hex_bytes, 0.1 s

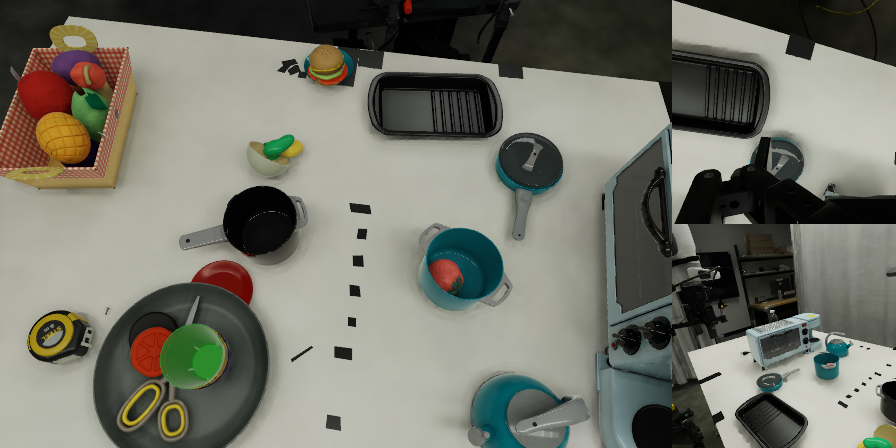R 369 375 623, 3 100 -2, 99 -3 14, 89. Camera 676, 0 90 43, 100 0 0

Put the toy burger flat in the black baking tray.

8396BB87A802801862000
